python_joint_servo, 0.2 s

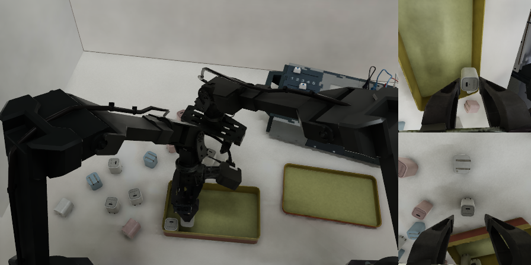R joints 40 36 -4 -2 57 67, 364 16 71, 0 0 -100, -43 -90 0, 52. L joints -40 21 29 -15 58 64, 193 74 65, -38 3 -92, -92 10 38, 29. Camera -110 44 820, 57 0 -82, 0 -100 0
right.servo_j([0.689, 0.635, -0.073, -0.029, 0.999, 1.163])
right.gripper.move(0.052)
left.servo_j([-0.705, 0.372, 0.511, -0.259, 1.017, 1.123])
left.gripper.move(0.029)

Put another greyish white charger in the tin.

left.servo_j([-0.682, 0.426, 0.527, -0.260, 0.971, 1.152])
left.gripper.move(0.015)
